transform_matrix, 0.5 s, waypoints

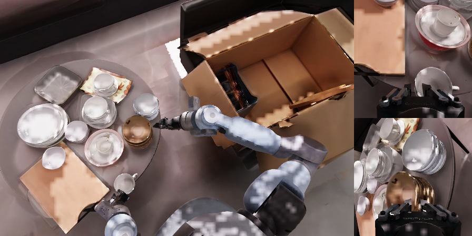R 468 -230 152, 60 37 -71, -44 -59 -68, 17. L 396 74 75, 53 -14 -83, -1 -99 16, 23. Camera 136 -23 1134, 28 -28 -92, -71 -70 0
right matrix: 0.664 -0.441 0.604 0.468 -0.723 -0.586 0.366 -0.230 0.193 -0.679 -0.708 0.152; gripper: 0.017
left matrix: 0.847 -0.006 0.532 0.396 0.083 -0.986 -0.142 0.074 0.525 0.165 -0.835 0.075; gripper: 0.023

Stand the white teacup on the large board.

right matrix: 0.664 -0.441 0.604 0.468 -0.722 -0.588 0.365 -0.230 0.194 -0.678 -0.709 0.152; gripper: 0.016
left matrix: 0.852 -0.004 0.524 0.405 0.081 -0.987 -0.140 0.072 0.518 0.162 -0.840 0.054; gripper: 0.000
